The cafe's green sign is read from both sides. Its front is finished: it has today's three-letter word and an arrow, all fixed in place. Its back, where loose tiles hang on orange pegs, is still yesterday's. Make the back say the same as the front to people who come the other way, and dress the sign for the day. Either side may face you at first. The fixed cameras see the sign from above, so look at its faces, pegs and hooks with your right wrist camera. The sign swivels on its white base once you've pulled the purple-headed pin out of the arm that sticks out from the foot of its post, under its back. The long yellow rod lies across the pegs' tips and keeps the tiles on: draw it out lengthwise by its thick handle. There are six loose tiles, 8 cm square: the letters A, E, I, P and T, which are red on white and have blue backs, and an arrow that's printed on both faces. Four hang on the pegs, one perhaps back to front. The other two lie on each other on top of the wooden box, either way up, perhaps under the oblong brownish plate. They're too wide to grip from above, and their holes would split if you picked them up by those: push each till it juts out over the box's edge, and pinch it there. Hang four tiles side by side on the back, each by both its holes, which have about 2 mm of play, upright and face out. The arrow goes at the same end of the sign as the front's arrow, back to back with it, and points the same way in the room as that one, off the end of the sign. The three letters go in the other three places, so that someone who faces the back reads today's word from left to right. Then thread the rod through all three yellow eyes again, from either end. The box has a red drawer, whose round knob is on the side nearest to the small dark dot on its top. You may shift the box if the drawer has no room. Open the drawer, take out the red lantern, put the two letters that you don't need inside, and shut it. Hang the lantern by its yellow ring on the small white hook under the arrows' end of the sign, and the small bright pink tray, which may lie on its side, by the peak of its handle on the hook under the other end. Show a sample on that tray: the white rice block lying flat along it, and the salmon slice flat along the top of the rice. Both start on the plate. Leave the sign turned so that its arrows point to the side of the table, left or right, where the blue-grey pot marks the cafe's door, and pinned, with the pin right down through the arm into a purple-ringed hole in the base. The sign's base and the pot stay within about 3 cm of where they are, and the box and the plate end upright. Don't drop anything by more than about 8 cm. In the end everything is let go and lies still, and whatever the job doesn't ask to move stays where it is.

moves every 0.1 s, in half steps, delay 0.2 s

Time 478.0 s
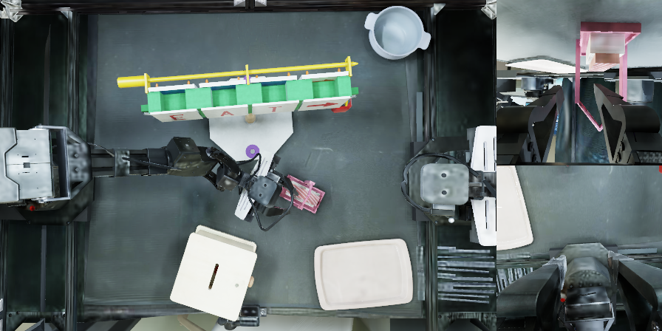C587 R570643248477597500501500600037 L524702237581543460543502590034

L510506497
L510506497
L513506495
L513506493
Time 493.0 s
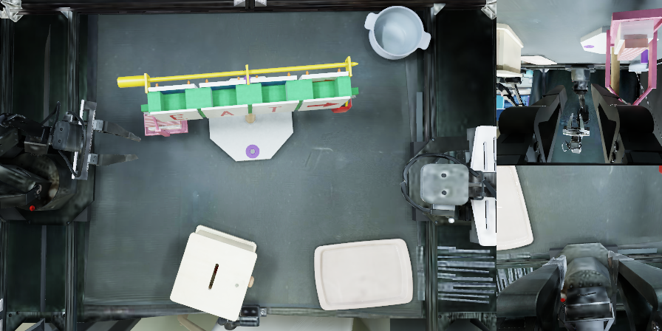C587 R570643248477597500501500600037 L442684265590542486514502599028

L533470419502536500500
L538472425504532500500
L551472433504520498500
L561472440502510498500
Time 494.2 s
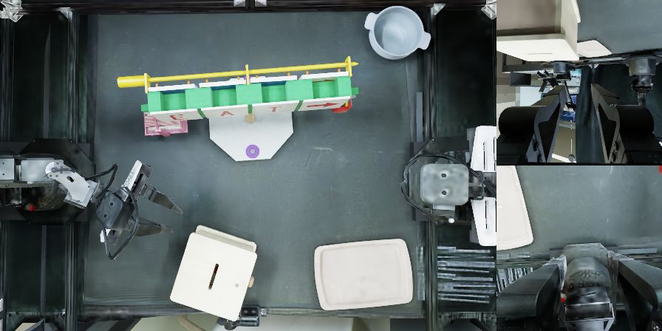C587 R570643248477597500501500600037 L465673230580544460544502590028

L506494503
L504494502
L504494500
L504494502
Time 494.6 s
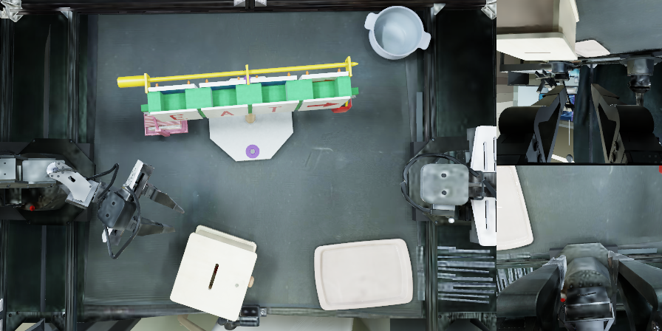C587 R570643248477597500501500600037 L465673231581544460543502590028

L504494502
L504494502
L504494500
L504494500
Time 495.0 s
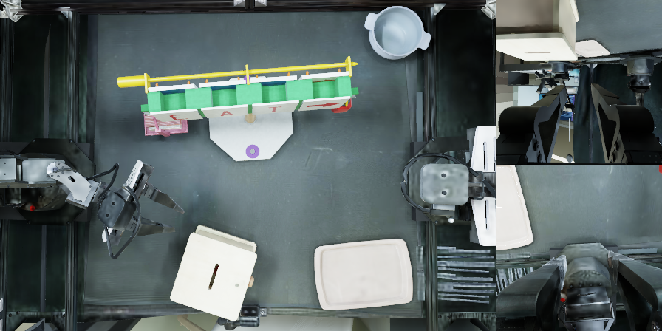C587 R570643248477597500501500600037 L465673231581544460543502590028

L504494500
L504496500
L504494500
L502496500
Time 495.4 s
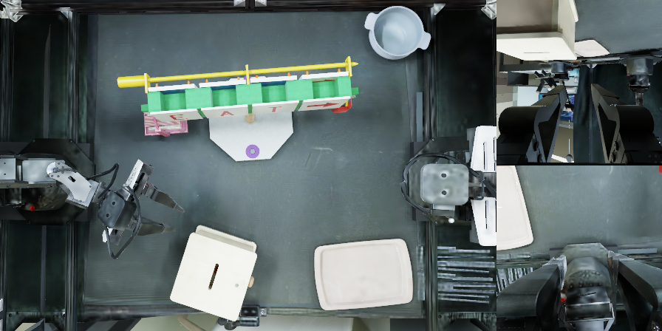C587 R570643248477597500501500600037 L465672231581544461543502590028

L502496500
L502496500
L502496500
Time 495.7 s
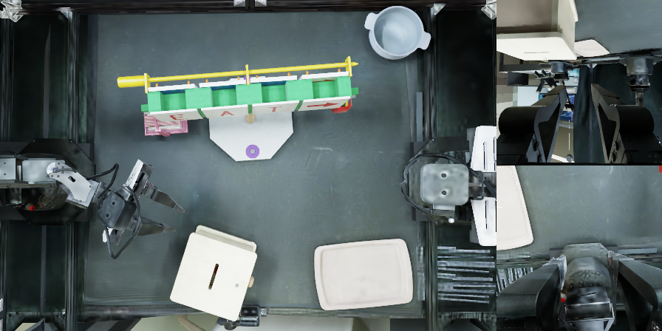C587 R570643248477597500501500600037 L465672231581544461543502590028

L502496500
L502496500
hold
hold
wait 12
done
